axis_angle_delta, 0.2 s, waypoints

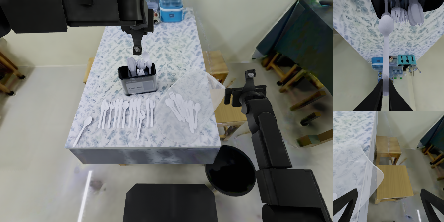R 615 -283 155, 85 -10 -52, -1 -98 17, 99. L 760 120 327, 66 -2 -75, 3 100 0, 9. Base. Camera 218 25 652, 50 0 -86, 1 -100 0

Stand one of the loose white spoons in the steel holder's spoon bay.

right position: 0.0 0.0 0.0
left position: 0.4 -0.6 -1.0; rotation: -0.09 0.76 -0.64 0.4; gripper: 0.0
base: 0.0 0.0 0.0
